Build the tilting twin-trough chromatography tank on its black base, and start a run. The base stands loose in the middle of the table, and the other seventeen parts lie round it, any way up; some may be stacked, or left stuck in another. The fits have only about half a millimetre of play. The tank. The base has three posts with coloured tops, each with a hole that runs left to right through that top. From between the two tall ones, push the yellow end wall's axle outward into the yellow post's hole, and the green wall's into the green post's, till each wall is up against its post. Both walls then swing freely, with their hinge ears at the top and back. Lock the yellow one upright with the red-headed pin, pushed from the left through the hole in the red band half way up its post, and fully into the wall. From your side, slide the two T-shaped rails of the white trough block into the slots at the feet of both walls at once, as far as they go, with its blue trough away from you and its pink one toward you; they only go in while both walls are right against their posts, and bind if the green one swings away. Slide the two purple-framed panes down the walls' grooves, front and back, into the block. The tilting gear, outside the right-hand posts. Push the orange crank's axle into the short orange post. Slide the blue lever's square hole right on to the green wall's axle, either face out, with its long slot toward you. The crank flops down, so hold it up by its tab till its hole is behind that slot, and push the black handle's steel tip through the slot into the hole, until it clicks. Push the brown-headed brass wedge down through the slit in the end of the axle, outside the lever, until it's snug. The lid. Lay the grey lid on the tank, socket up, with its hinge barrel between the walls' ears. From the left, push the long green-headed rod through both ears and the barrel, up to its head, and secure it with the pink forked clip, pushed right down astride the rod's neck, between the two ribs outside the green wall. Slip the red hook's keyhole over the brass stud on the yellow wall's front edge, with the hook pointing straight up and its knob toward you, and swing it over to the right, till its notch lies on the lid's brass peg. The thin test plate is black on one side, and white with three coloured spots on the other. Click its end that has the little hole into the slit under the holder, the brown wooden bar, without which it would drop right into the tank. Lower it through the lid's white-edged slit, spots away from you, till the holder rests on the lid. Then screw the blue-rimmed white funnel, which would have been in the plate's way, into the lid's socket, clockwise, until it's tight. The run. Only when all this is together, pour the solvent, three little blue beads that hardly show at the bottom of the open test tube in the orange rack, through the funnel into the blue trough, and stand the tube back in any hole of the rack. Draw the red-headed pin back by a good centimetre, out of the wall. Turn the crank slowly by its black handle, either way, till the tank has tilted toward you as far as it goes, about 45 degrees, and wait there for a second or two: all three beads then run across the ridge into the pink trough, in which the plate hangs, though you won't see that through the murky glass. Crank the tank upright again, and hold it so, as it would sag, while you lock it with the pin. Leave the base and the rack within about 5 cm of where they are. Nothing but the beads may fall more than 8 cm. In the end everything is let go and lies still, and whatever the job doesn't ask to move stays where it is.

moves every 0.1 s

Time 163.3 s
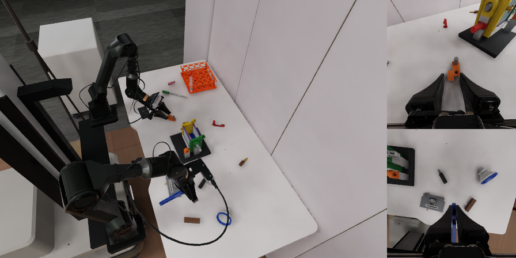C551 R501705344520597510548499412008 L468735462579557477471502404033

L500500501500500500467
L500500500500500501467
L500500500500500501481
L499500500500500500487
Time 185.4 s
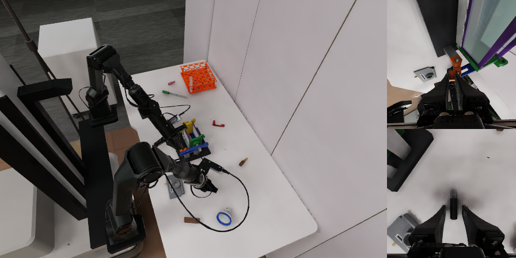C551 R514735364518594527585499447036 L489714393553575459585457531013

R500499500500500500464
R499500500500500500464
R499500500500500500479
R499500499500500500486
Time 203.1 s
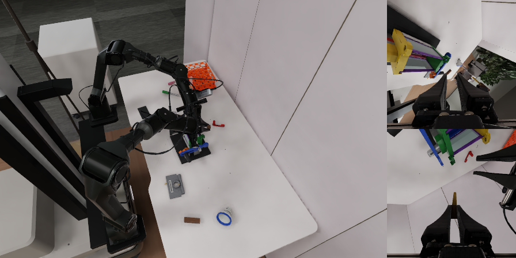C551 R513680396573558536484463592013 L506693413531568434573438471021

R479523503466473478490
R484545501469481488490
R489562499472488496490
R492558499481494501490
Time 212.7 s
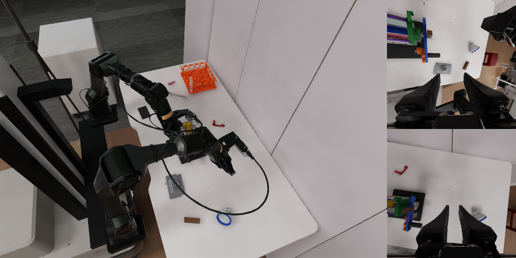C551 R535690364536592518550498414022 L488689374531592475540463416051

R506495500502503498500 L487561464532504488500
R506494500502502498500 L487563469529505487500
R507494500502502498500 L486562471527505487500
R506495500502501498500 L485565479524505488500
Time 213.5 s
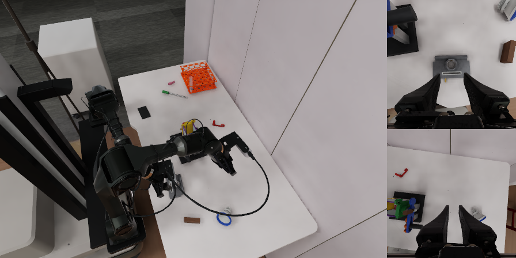C551 R536689364537591519548498413022 L476727359546588514523503403051

L507494502500499497500
L506494503
L506495503
L505496503
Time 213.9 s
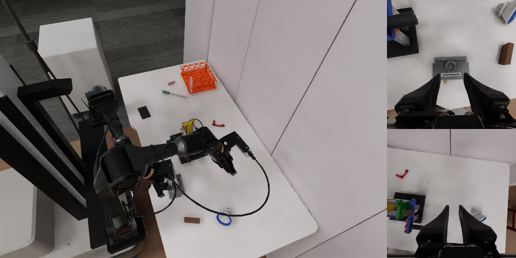C551 R536689364538591519548499412022 L477726359547587514523503403051

L503497503
L502497502
L501498501
hold
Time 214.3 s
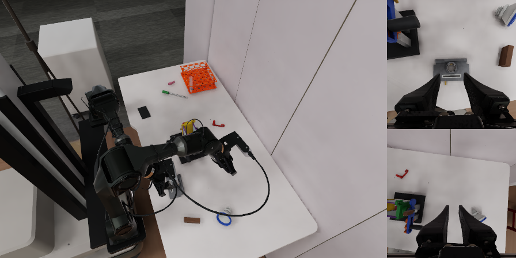C551 R536689364538591519548499412022 L478726360548587514524502403051

hold
hold
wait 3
L504507501
L507512501
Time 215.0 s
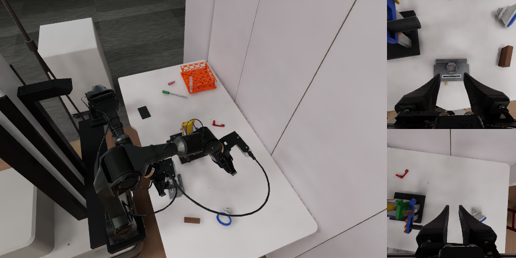C551 R536689364538591519548499413022 L478726360548587514524502403051

L509515501
L509517501
L509516499
L507512497
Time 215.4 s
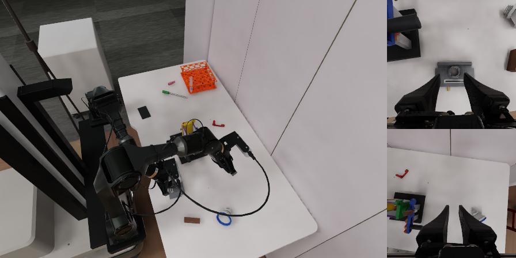C551 R536689364538591519548499413022 L481729362547587516526504403051

L505510496
L505510495
L506512496
L507513496498501499500
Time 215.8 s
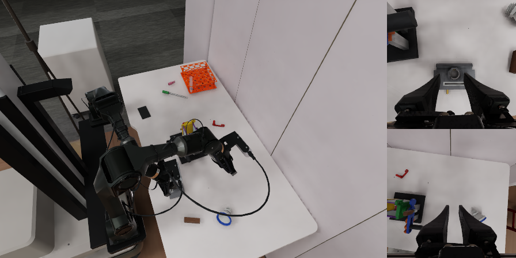C551 R536689364538591519548499413022 L482731362547587516526504403051

L505510496
L503508496
L501507497
L500507497
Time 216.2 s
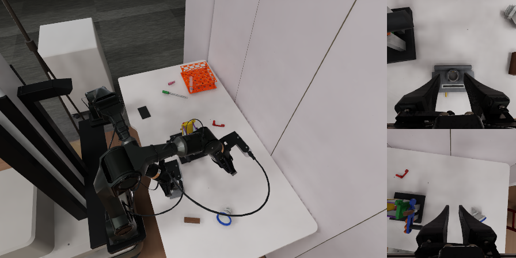C551 R536689364538591519548499413022 L483732362548586514525502403051

L500507498
L500507498
L500506498
L500504499
hold
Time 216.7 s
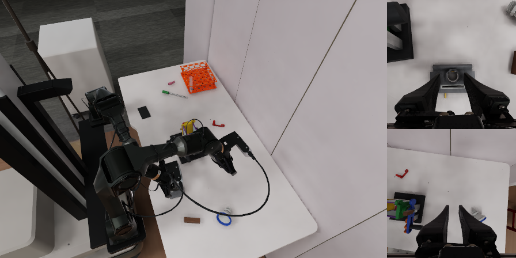C551 R536689364538591519548499413022 L483734362548587514525502403051

hold
L500500500500500500460
L500500500500500500460
L500500500500500500463
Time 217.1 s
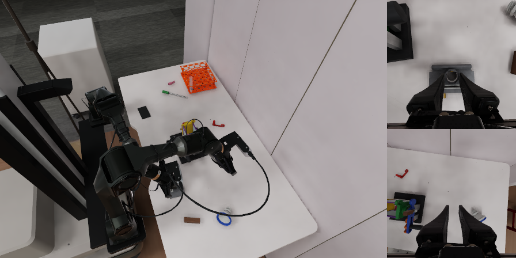C551 R536689364538591519548499413022 L483734362548587514525502403031

L500500500500500500469
L500500500500500500469
L500500500500500500469
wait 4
R507500485500505500500 L500488500
R515500470499509500500 L500476499
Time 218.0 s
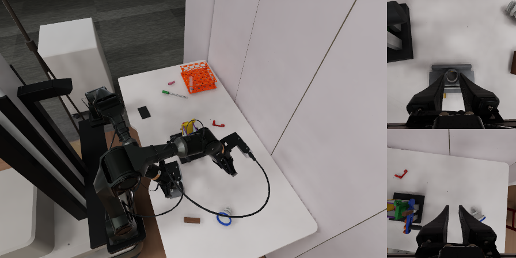C551 R537689362538591518546499411022 L483734362548587514525502403031

R519500458499513500500 L504454496496500497490
R520499454500514500500 L508433491491499494490
R513499469500510500500 L514419495488498492490
R506499484500505500500 L518416502488498492490
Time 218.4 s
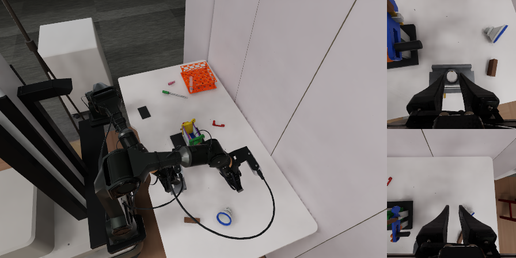C551 R543689348540591513534498406022 L486716359553584507525493403031

R501499496 L522423521492497493490
L525430537495496495490
R499499502 L525440552498496496490
R499499502 L523448560501495498490
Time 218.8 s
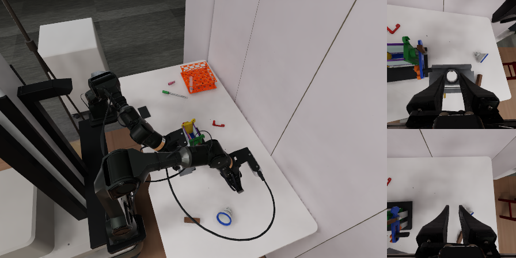C551 R543689348540591513533498406022 L495695371559581505528485405031

L519456566503495499490
L516461568504495500490
L511467571505495501490
L507471573506495502490
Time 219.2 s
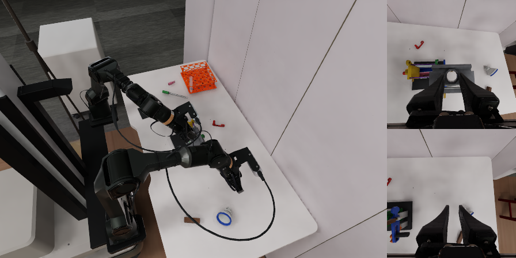C551 R543689348540591513533498406022 L502683394558580513535490407031

L502488573508496505490
L499502572510496508490
L495531550511497513490
L492552530511499516490
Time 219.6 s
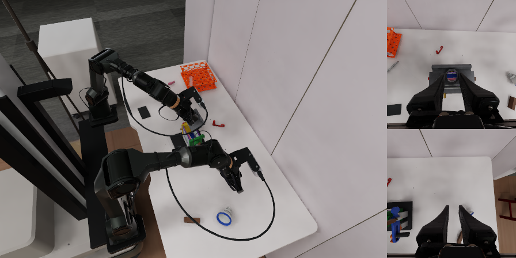C551 R543689348540591513533498406022 L503686415550583525540503408031

L493552511508500513490
L494546503505501509490
L497525500502501504490
L500509498
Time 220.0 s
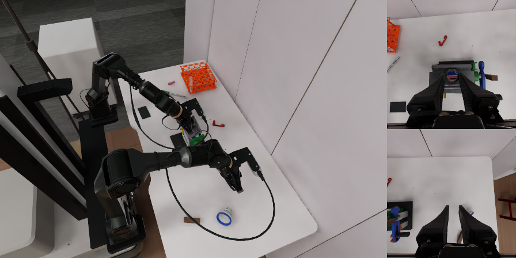C551 R543689348540591513533498406022 L501700417541586530538514409031

L501500498
L501498499
L501498499
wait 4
L500500498
L499501496500501498490
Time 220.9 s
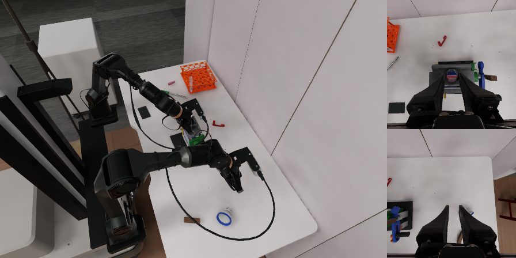C551 R543689348540591513533498406022 L501700417542586530538513409031

L499504497
L498507497
L499505497
L499503496
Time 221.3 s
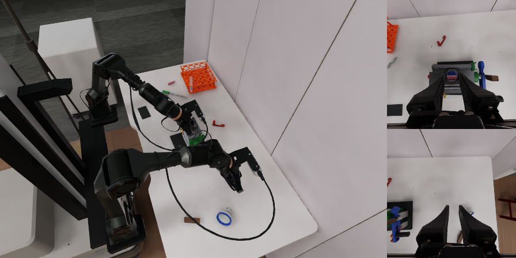C551 R543689348540591513533498406022 L501702417543585530538512408031

L499502494500500501490
L499502494
L500502494
L499501496
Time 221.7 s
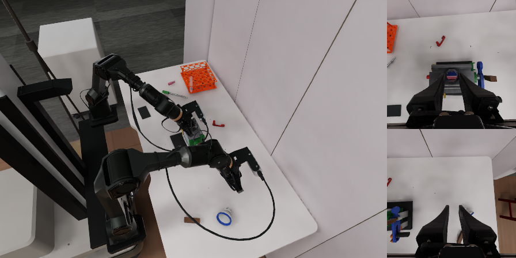C551 R543689348540591513533498406022 L501702416544585530538512408031

L498501496
L498501496
L498501496
L498501496
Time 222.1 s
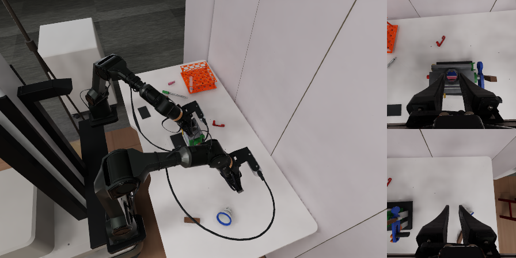C551 R543689348540591513533498406022 L501702416543585530539513409031

L498501496
L498501497
L499501498
L499501498
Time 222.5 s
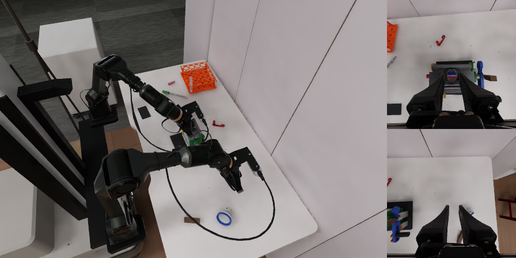C551 R543689348540591513533498406022 L501702415543585530539513409031

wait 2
L500501499498500499490
L501501499497500498490
L501502499495501498490
L501501500494501497490
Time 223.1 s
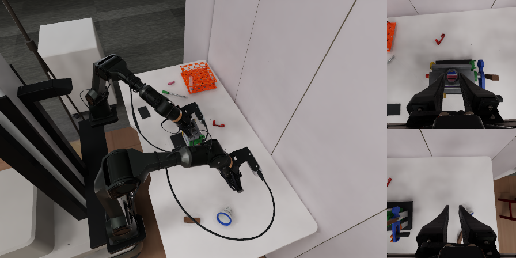C551 R543689348540591513533498406022 L501703415542586529538512408031

L502500500493500496490
L502499501493500496490
L502499502494500496490
L502499503494500496490
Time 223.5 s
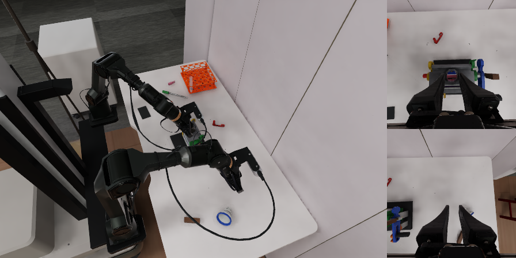C551 R543689348540591513533498406022 L500705415544586524538506408031

L502501503496499497490
L503503503497499497490
L502503503
L502503503
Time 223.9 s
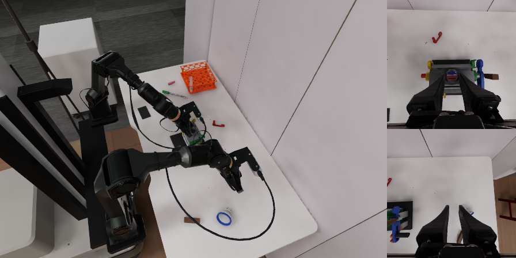C551 R543689348540591513533498406022 L500706415546586522539503408031

L502502503
L502502503
L502502503
L502502503
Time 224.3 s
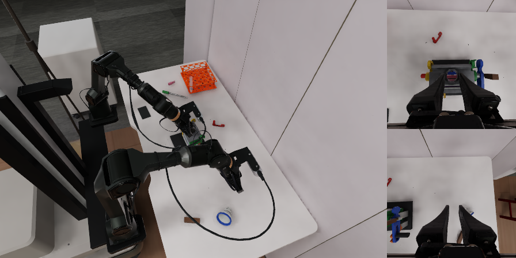C551 R543689348540591513533498406022 L500706415546586521539502408031

L502502503
L502501502
L502501502
L502501502
L505501503
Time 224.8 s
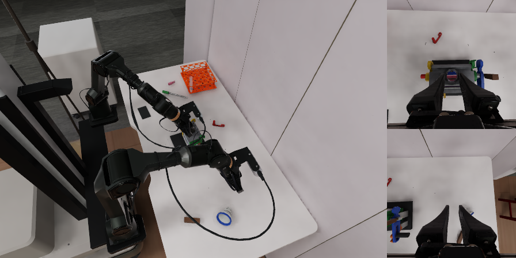C551 R543689348540591513533498406021 L500706415547586521538502408031

L508501504500500501490
L507500503
L504501502
L502501501
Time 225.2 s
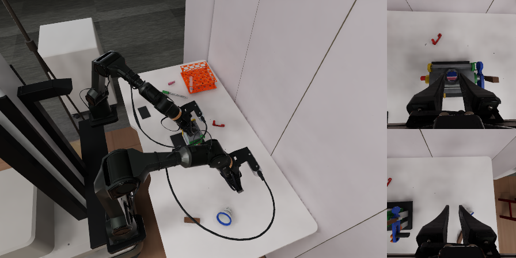C551 R543689348540591513533498406021 L502706416547586521538502408031

L502501501
L502501501500500500514
L502501501500500500509
L502501501500500500507
